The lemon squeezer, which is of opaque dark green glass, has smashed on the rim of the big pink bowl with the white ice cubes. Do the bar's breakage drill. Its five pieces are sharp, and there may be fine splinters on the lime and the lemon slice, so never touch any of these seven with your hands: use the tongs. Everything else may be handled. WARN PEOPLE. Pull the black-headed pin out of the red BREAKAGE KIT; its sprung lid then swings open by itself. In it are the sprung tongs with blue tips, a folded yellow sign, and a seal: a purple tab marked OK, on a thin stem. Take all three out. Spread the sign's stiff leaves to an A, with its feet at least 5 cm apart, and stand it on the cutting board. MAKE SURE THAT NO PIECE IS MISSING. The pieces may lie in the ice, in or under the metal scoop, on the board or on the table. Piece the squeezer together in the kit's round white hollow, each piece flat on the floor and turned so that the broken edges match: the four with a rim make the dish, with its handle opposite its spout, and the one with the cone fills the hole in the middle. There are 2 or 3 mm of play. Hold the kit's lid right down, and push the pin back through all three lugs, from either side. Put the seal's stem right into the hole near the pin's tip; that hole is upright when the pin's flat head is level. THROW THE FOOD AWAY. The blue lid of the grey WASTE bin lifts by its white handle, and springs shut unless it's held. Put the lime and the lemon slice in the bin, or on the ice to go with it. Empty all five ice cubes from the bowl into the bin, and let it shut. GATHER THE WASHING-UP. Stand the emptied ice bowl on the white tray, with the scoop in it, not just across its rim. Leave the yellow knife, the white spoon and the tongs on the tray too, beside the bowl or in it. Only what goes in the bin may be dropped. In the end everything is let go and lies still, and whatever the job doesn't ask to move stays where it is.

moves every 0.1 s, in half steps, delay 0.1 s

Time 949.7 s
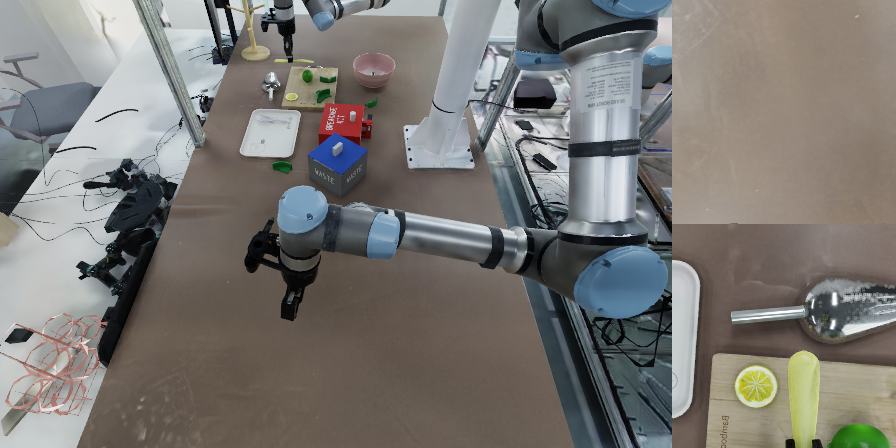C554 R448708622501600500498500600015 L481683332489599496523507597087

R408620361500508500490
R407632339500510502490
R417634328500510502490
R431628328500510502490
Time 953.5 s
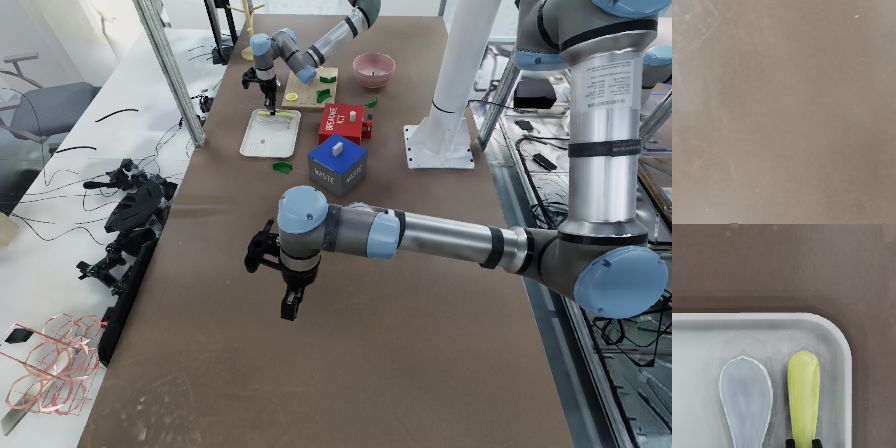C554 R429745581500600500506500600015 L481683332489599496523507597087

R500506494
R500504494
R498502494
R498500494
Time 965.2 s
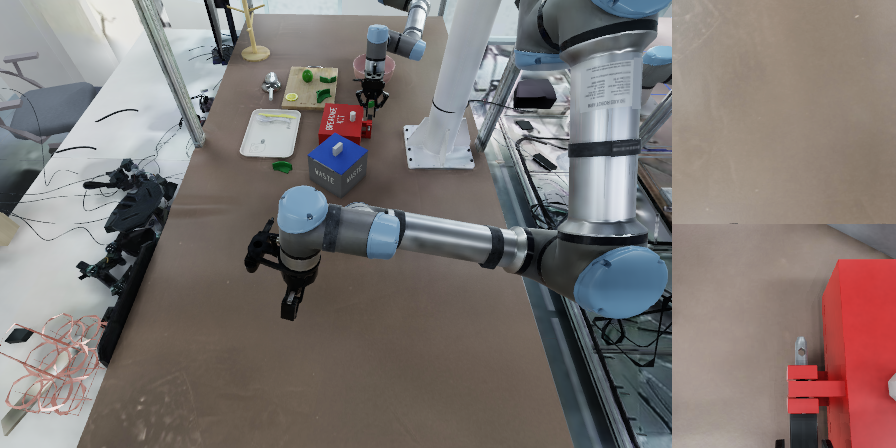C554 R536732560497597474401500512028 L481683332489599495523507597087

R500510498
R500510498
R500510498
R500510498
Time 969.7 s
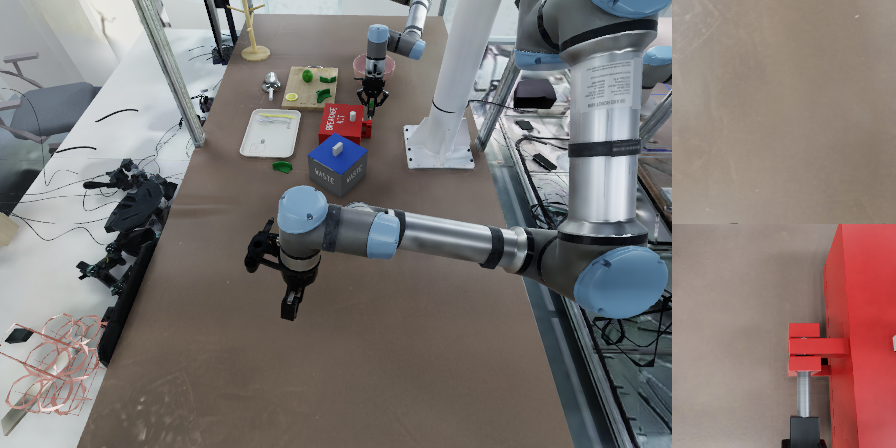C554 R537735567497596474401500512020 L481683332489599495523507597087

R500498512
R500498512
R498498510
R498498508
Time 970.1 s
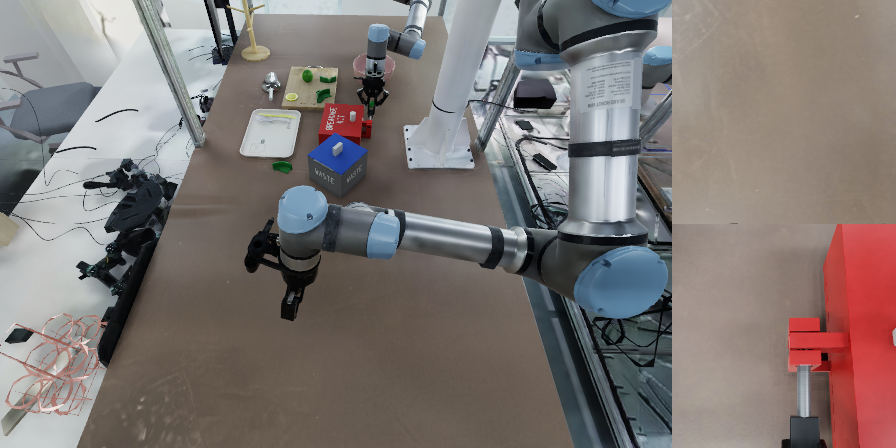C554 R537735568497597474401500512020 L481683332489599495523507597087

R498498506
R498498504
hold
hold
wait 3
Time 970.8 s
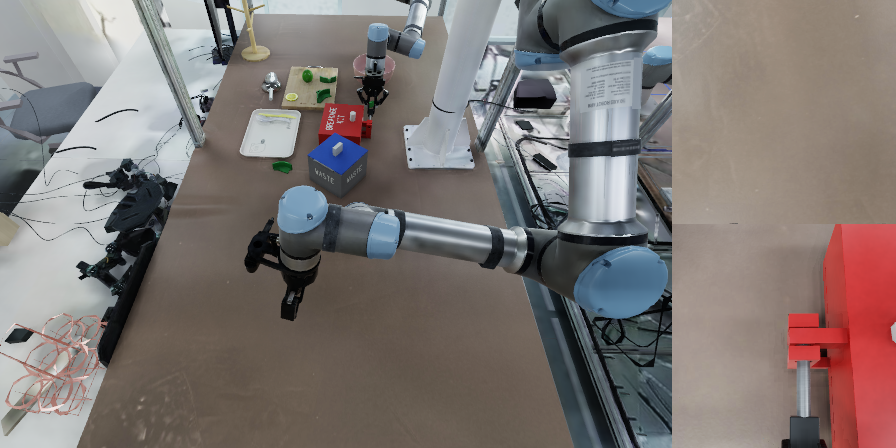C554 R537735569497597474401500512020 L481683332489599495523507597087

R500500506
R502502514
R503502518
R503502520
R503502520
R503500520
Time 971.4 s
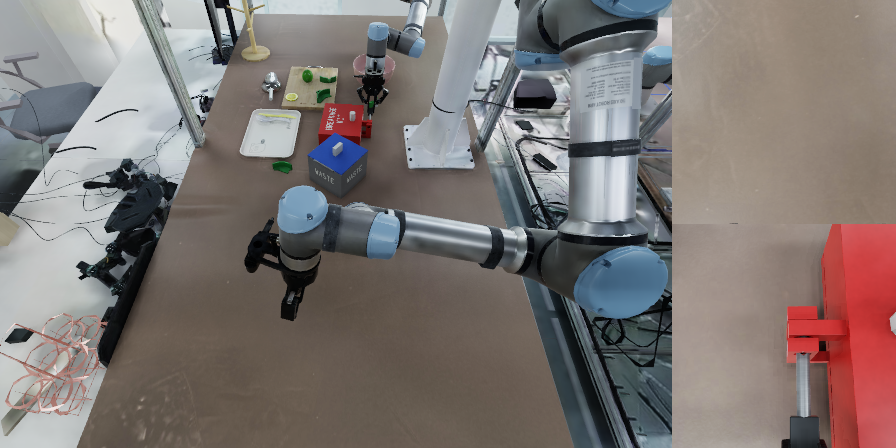C554 R537735571497596474401500512020 L481683332489599495523507597087

R505500518
R503500518
R502500516
R504502514
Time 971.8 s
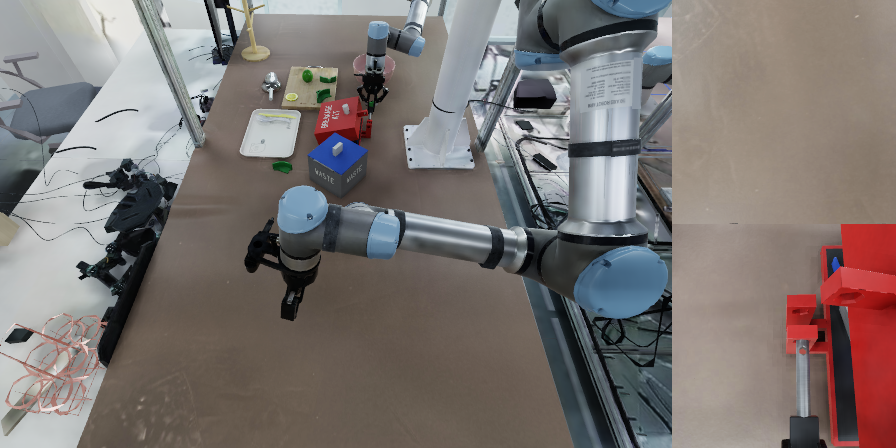C554 R537735573497597474401500512020 L481683332489599495523507597087

R504502512
R504502510
R504502508
R502500508
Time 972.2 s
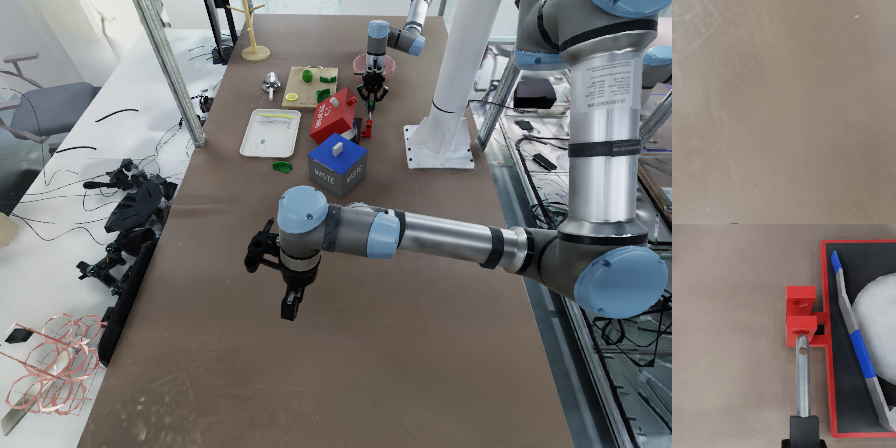C554 R537735575497597474401500512020 L481683332489599495523507597087

R502500508
R502500508
R504500508
R504502508
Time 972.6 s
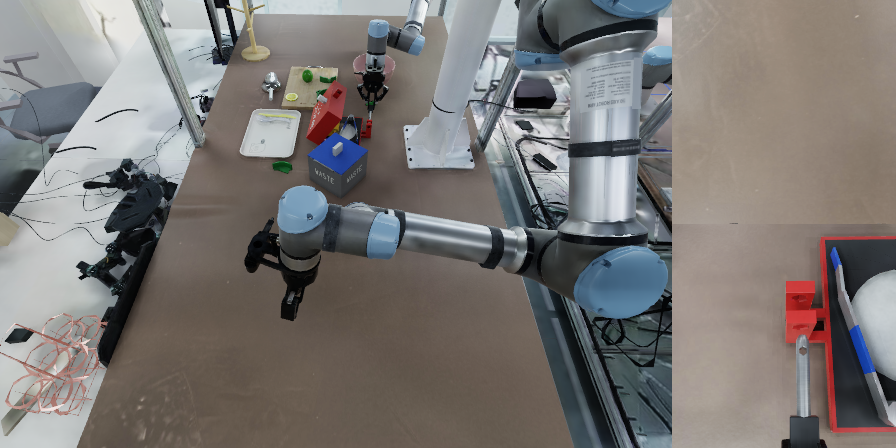C554 R537735576497597474401500512020 L481683332489599495523507597087

R504502508
R504502508
R502502506
R502500506
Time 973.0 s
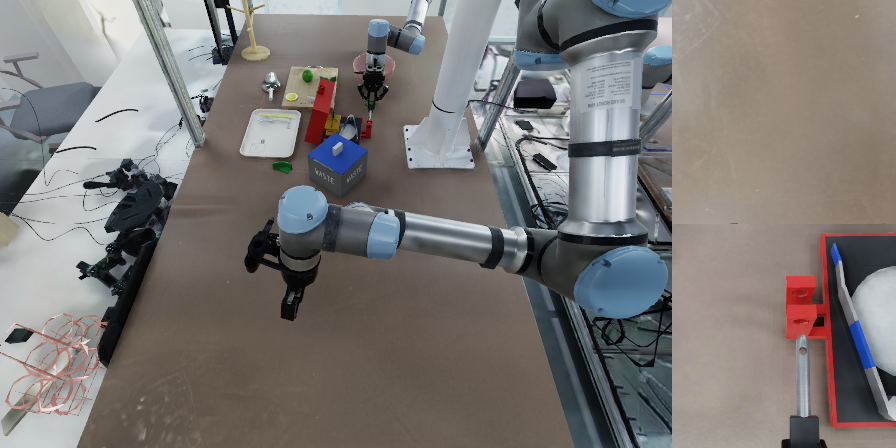C554 R537735577497597474401500512020 L481683332489599495523507597087

R502500506
R502500504
R502500502
R502502502
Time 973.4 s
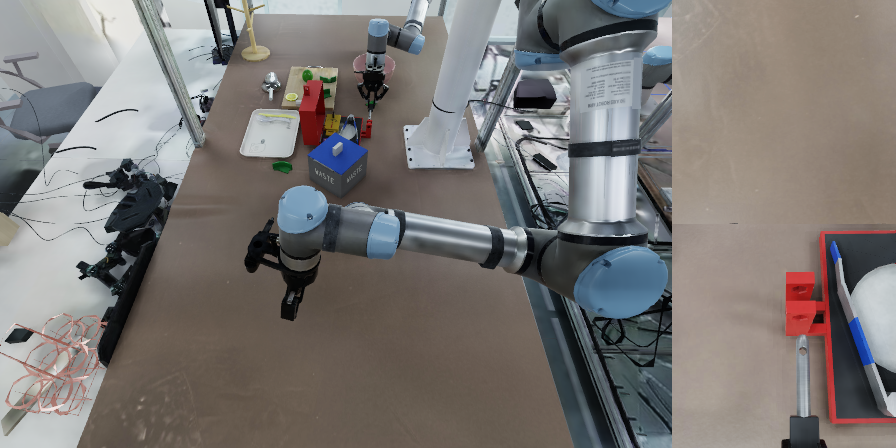C554 R537735578497597474401500512020 L481683332489599495523507597087

R502502500
hold
hold
R512508500
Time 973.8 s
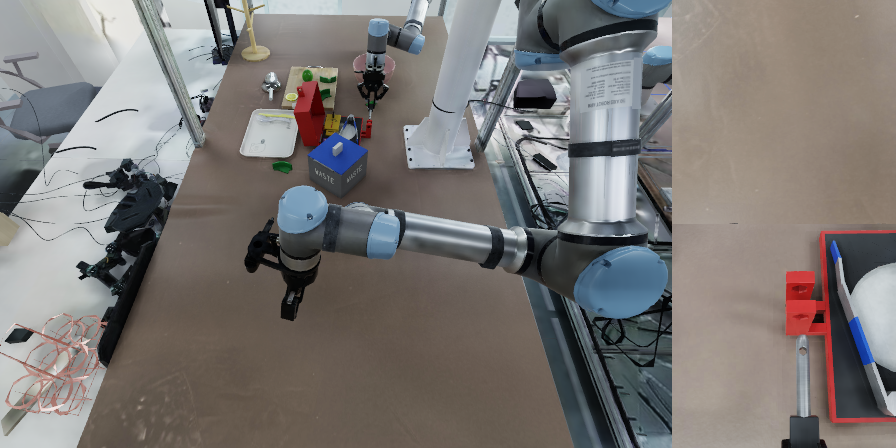C554 R537734578497596474401500512020 L481683332489599495523507597087

R524514499
R534520497
R536520497
R538522497
R538524497
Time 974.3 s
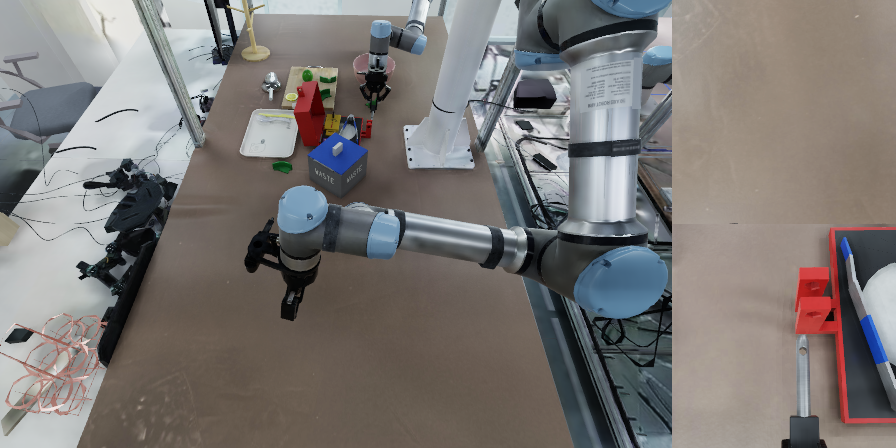C554 R540736578497596474401500512020 L481683332489599495523507597087

R538524499
R536526499
R534524499
R532522499
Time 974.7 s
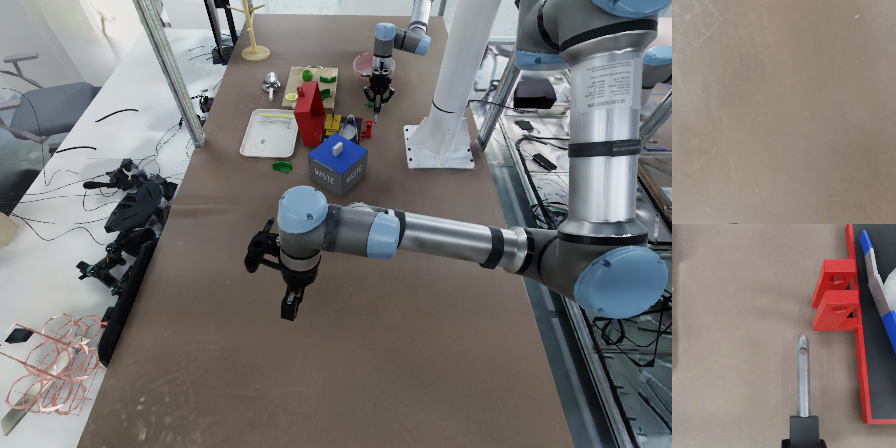C554 R545738577497596474401500512020 L481683332489599495523507597087

R530520499
R526518499
R524518499
R520518499
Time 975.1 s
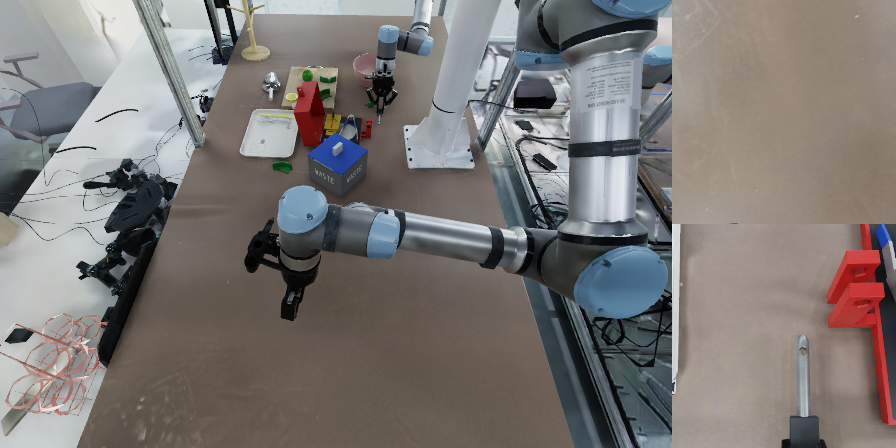C554 R548741577497596474401500512020 L481683332489599495523507597087

R516518500
R512518500
R510518500
R508518500
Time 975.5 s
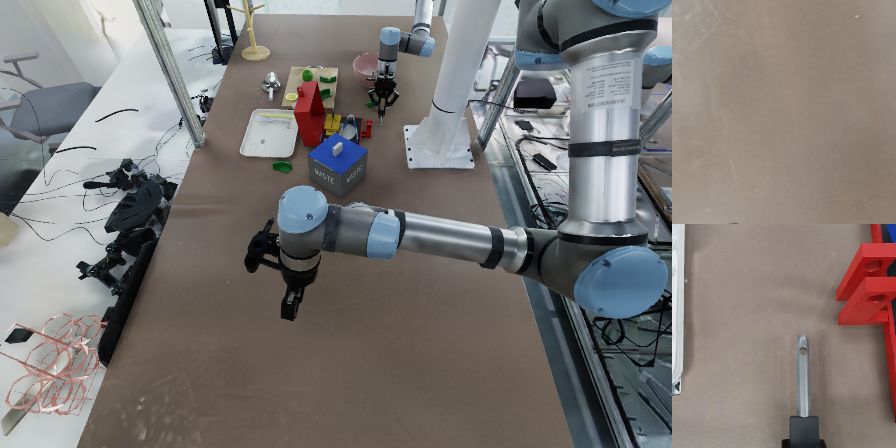C554 R550742577497596474401500512020 L481683332489599495523507597087

R508516500
R508514500
R506514500
R506512498
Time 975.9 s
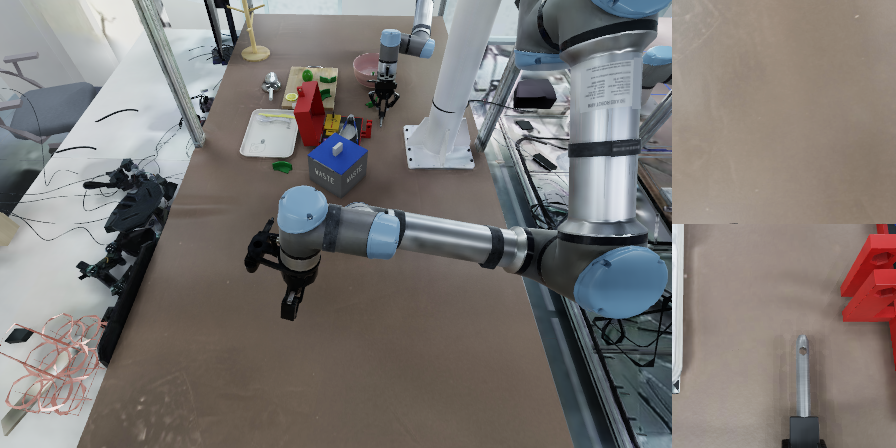C554 R550744577497596474401500512020 L481683332489599495523507597087

R504512498
R504510498
R504510498
R504510498
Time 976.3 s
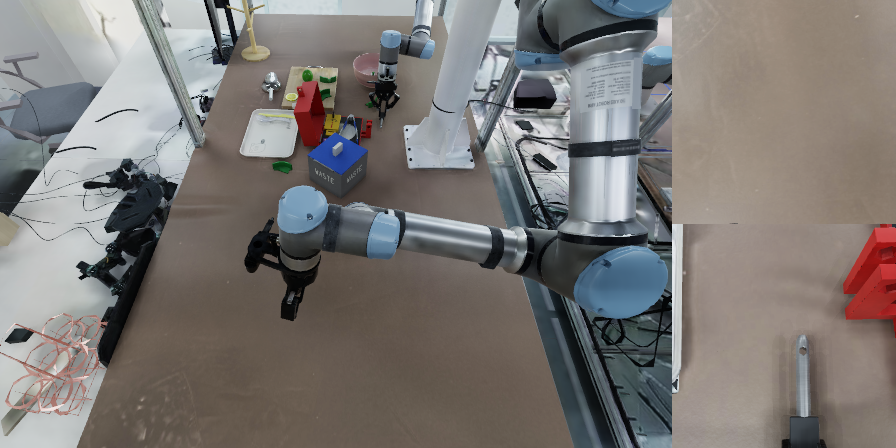C554 R550745577497596474401500512020 L481683332489599495523507597087

R504510498
R504510498
R502510498
R502510498
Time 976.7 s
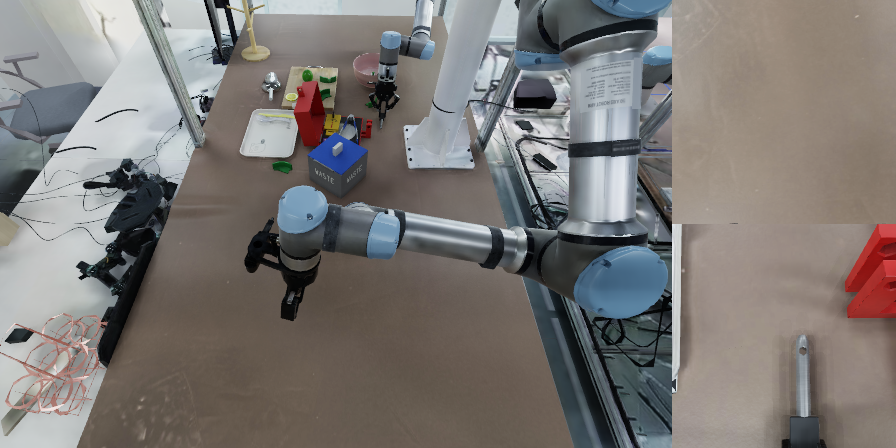C554 R551746577497596474401500512020 L481683332489599495523507597087

R502512498
R502510498
R502508498
R504506498
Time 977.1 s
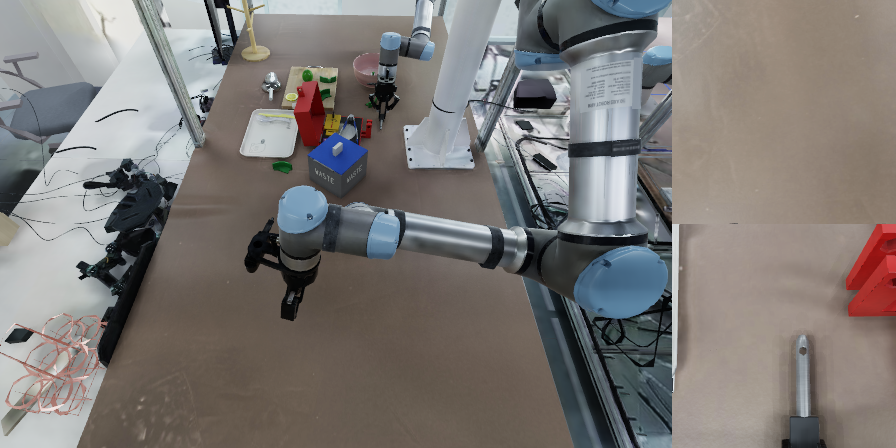C554 R550747577497596474401500512020 L481683332489599495523507597087

R504504498
R504502498
hold
R502500498500500500516
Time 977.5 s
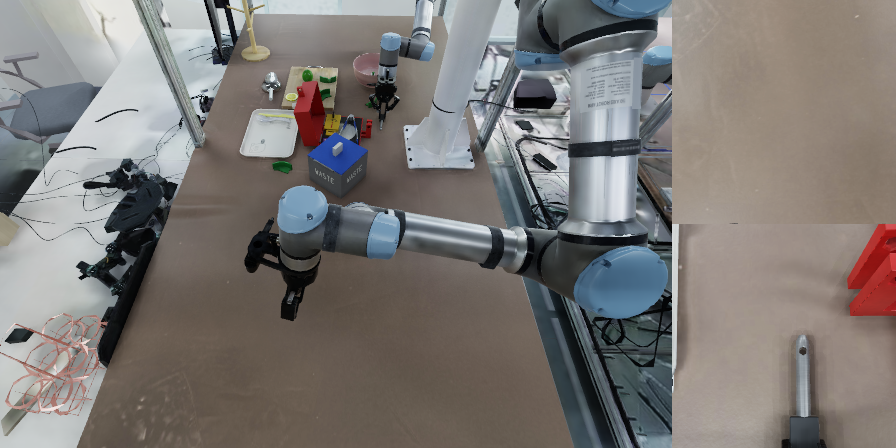C554 R551748577497596474401500512020 L481683332489599495523507597087

R502500498500500500516
R500500500500500500516
R500500500502500500516
R500500500502500500508
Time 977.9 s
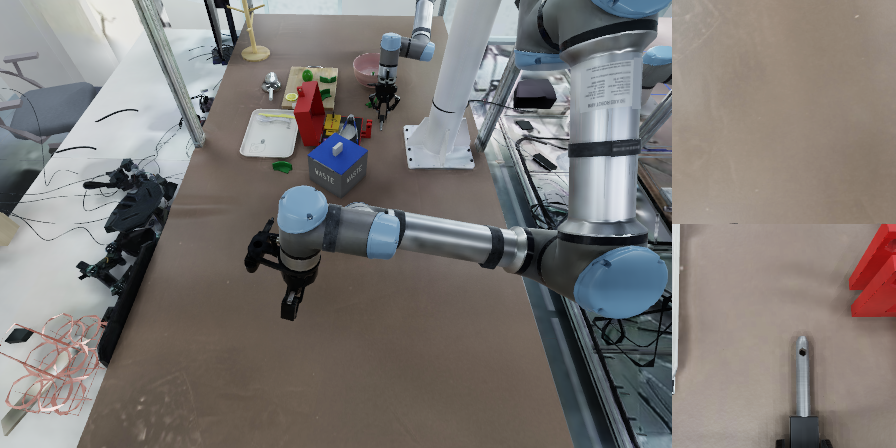C554 R551748577497596474401500512032 L481683332489599495523507597087

hold
hold
hold
hold
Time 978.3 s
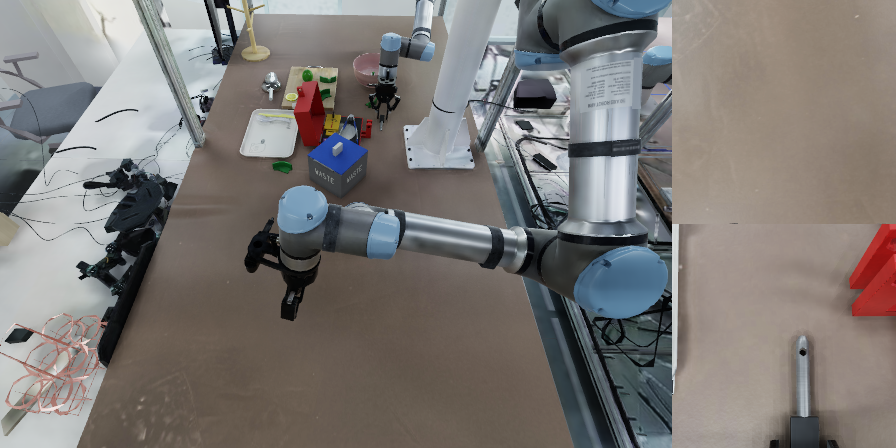C554 R551748577497597475401500512036 L481683332489599495523507597087

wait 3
R500488502
R500476502
R500466502
R498468504
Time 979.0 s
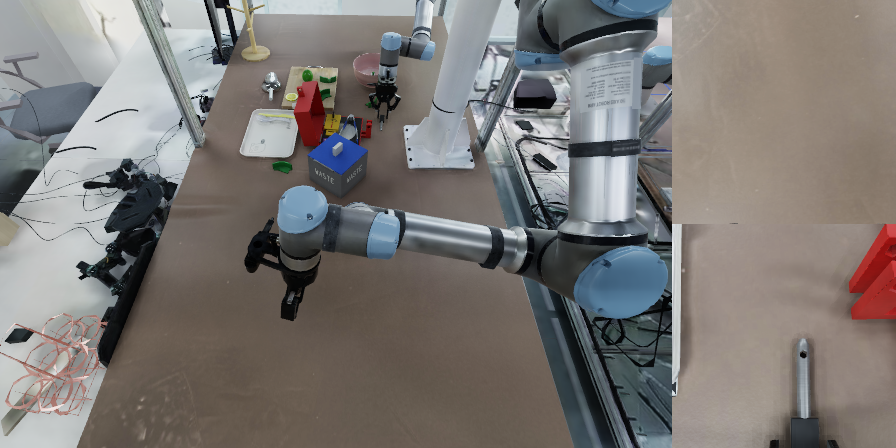C554 R551746577497597475401500512036 L481683332489599495523507597087

R498464504
R498462502
R498462502
R498472502
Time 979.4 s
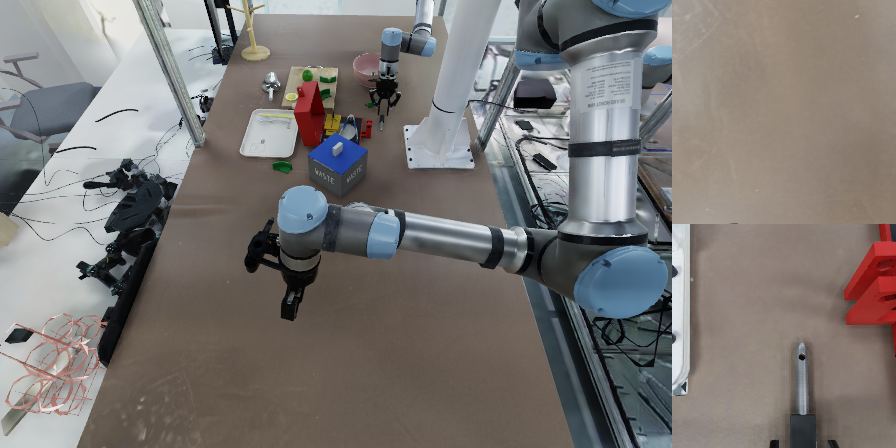C554 R551742577497597475401500512036 L481683332489599495523507597087

R498480504
R498490504
R498496504
hold
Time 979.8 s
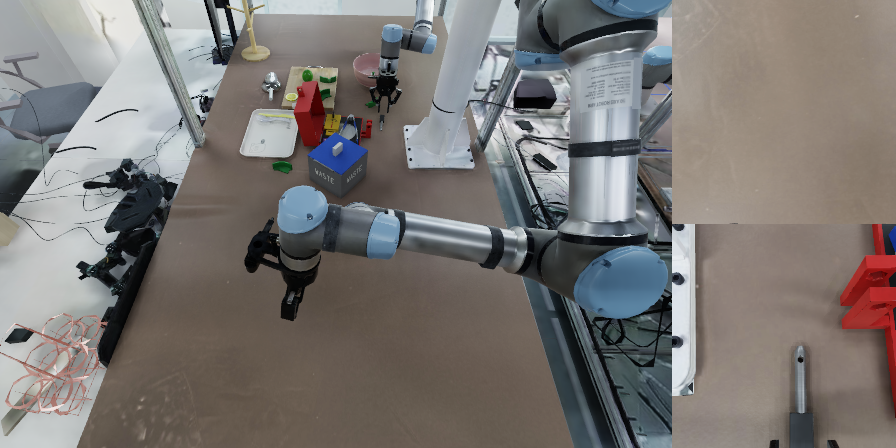C554 R551739577497597475401500512036 L481683332489599495523507597087

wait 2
R496500500500498500500
R488498492502492504500
R473496483504482508500
R459494469506470512500
R441490458508460516500
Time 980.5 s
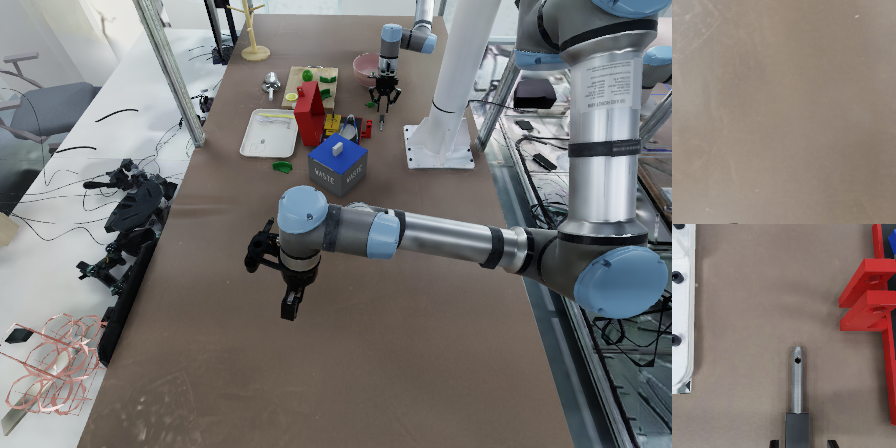C554 R550739576496597475400499509036 L481683332489599495523507597087

R426486448511450520500
R414480439515442522500
R406472435517436523500
R400466433519432523500
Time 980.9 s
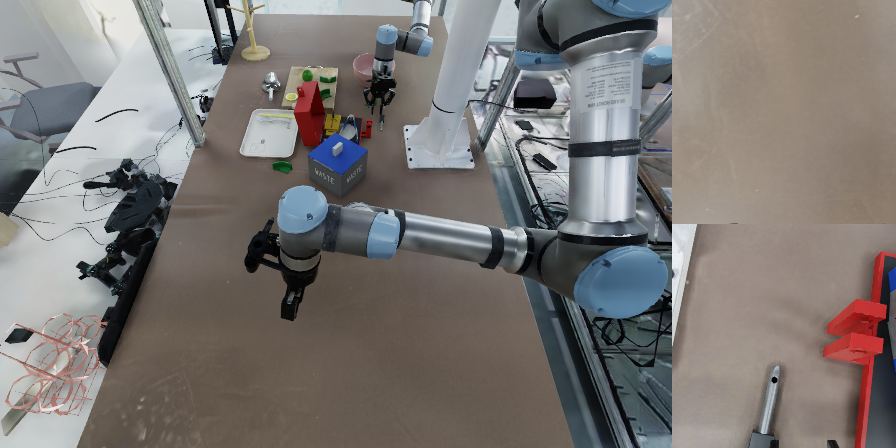C554 R542737570494597478401491489036 L481683332489599495523507597087

R400458433519430521500
R402454437519432521500
R408452443519436517500
R418454450516444516500
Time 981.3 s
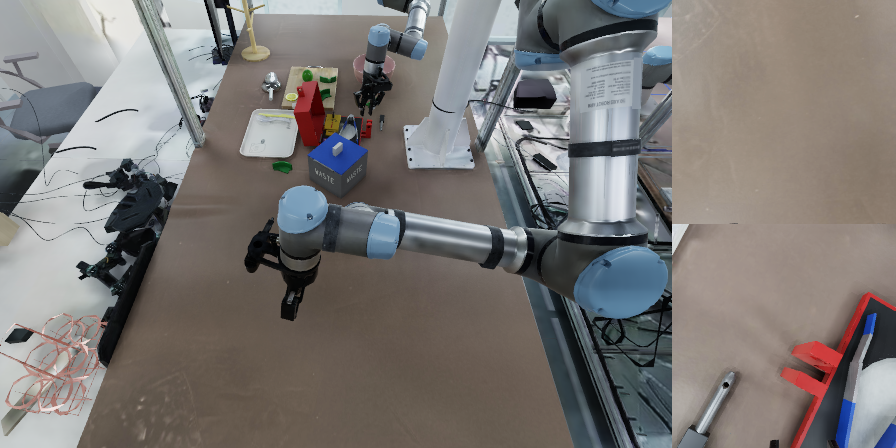C554 R530732563490598483409484461036 L481683332489599495523507597087

R433460458514454512500
R449468470510466510500
R467480479508478506500
R480488487504488504500
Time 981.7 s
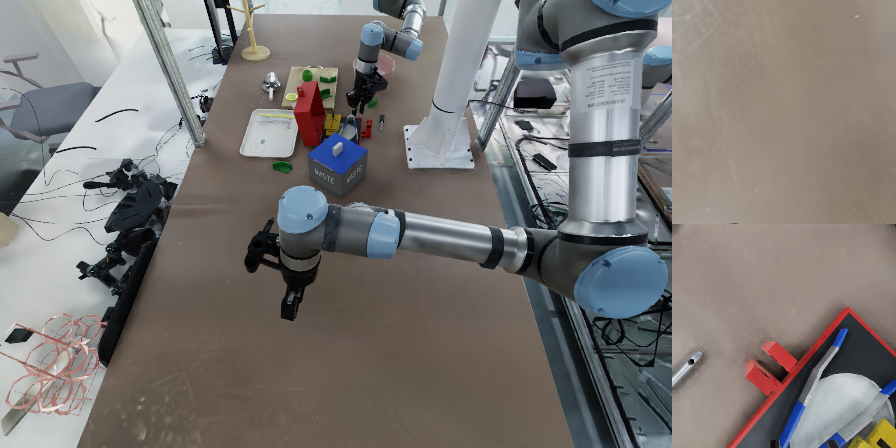C554 R521727558487598487420482442036 L481683332489599495523507597087

R490494492502494502500
R494498496
R496500498
hold
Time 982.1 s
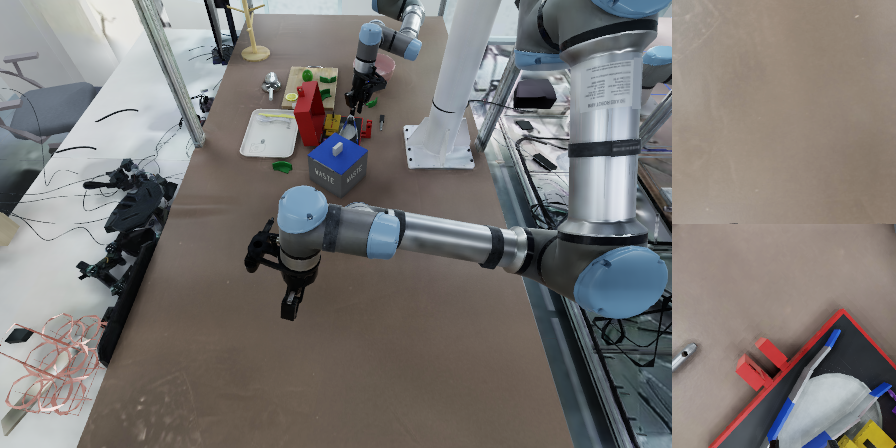C554 R520726557487598488423482439036 L481683332489599495523507597087

R494502494502496500500
R484508486504488502500
R467516475508476506500
R447524462512462508500
R426530448516450512500
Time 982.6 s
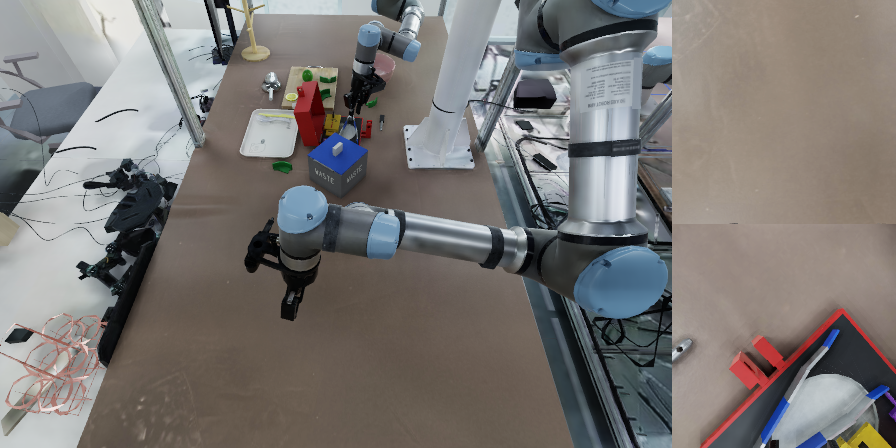C554 R518727555486598489426483435036 L481683332489599495523507597087

R408534437522438513500
R394532429524430513500
R388528425528424513500
R386522425528422511500
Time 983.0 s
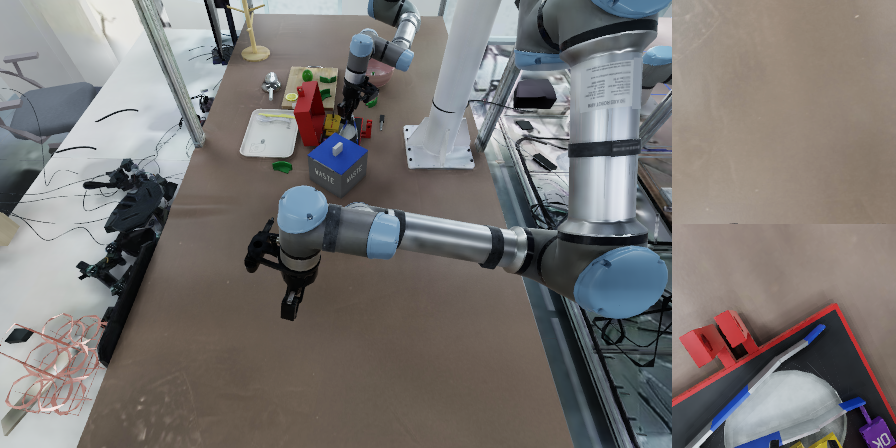C554 R508731549484598493445485418036 L481683332489599495523507597087

R390516427528424509500
R398510435526432507500
R414504445524442505500
R435502460518458503500
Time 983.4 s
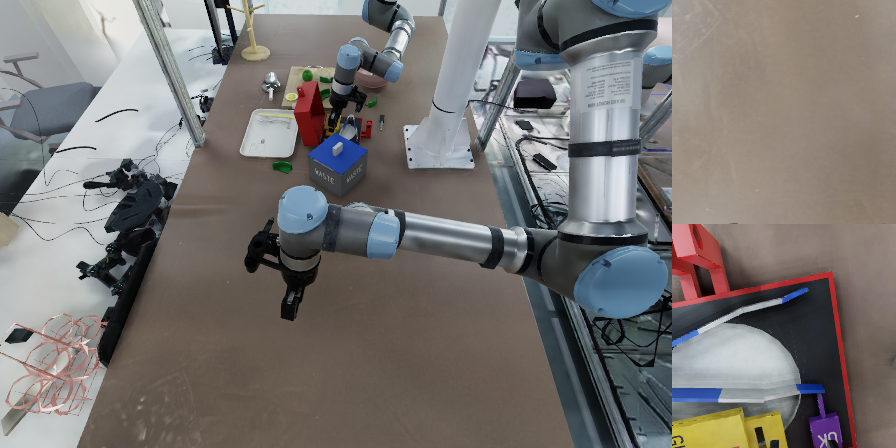C554 R495734540481598499473494404036 L481683332489599495523507597087

R457500473512472502500
R476498485506484502500
R488498490504492500500
R494498494
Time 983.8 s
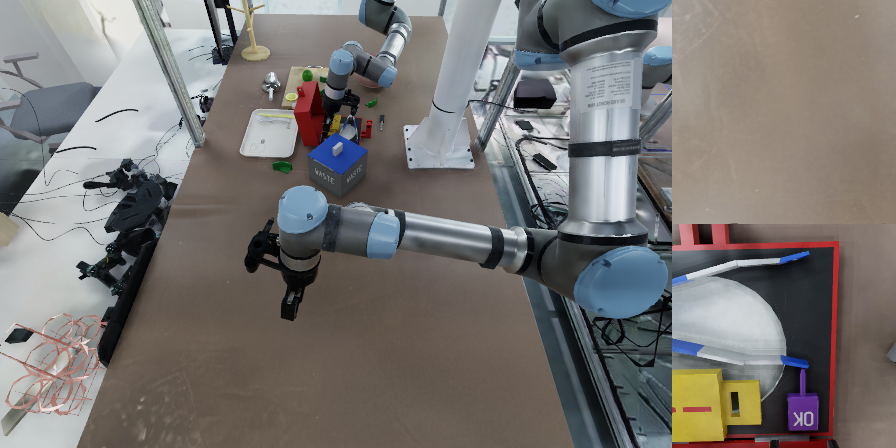C554 R489734536480598502487500401036 L481683332489599495523507597087

R496498496
hold
hold
hold
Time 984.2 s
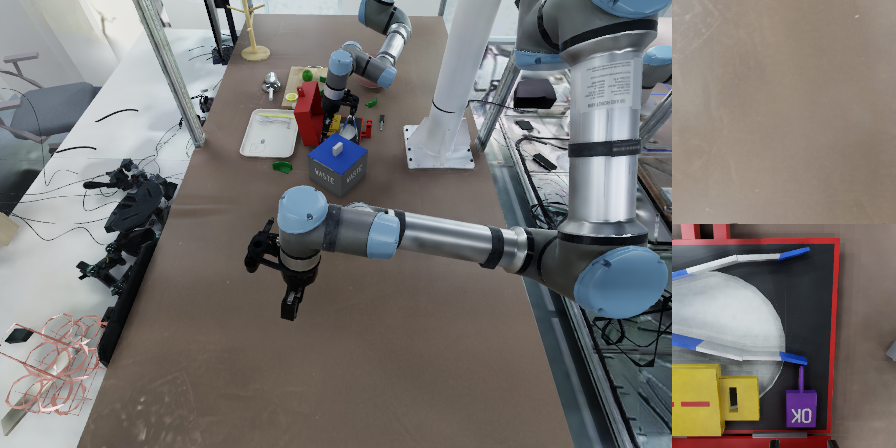C554 R488734536480598503488500401036 L481683332489599495523507597087

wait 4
R504510500
R504518500
R506524500
R508530500
R510532500
R508530500
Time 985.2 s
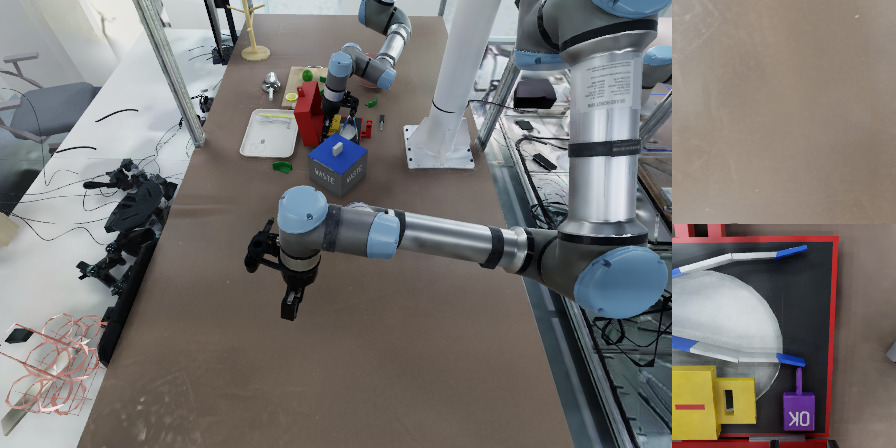C554 R488735536480598503488500401036 L481683332489599495523507597087

R508528500
R506524502
R506524502
R506522502
